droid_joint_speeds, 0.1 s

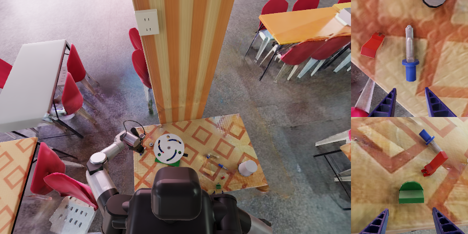R joints 15 -51 79 -98 77 78 17, 111 -319 41, 84 -20 -51, 4 -91 41, 54. L joints -62 54 -77 -69 84 61 86, 401 280 68, 1 -5 -100, -46 -89 4, 37. Camera 37 -32 1314, 48 2 -88, 0 -100 -2

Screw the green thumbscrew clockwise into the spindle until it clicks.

[-0.10, 0.05, -0.05, 0.11, -0.09, -0.10, 0.01, 0.48, 0.00, 0.00, 0.00, 0.00, 0.00, 0.00, 0.00, 0.64]
